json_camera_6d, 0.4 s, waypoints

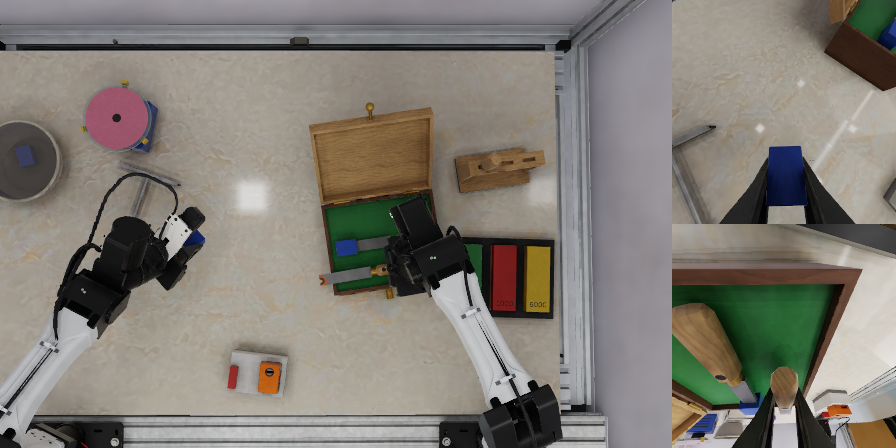R 104 79 1142, -25 13 96, 17 98 -9, 20. L -259 33 1136, 50 -29 82, 68 72 -15, 28. Camera 1230, 1 -5 -100
{"right": {"position": [0.104, 0.079, 1.142], "rotation": [0.955, -0.135, 0.264, 0.165, 0.982, -0.095], "gripper": 0.020}, "left": {"position": [-0.259, 0.033, 1.136], "rotation": [0.543, -0.629, -0.556, 0.677, 0.720, -0.153], "gripper": 0.028}}

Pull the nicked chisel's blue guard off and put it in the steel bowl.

{"right": {"position": [0.103, 0.076, 1.142], "rotation": [0.942, -0.127, 0.312, 0.149, 0.988, -0.050], "gripper": 0.000}, "left": {"position": [-0.324, 0.005, 1.124], "rotation": [0.439, -0.757, -0.484, 0.821, 0.557, -0.127], "gripper": 0.000}}
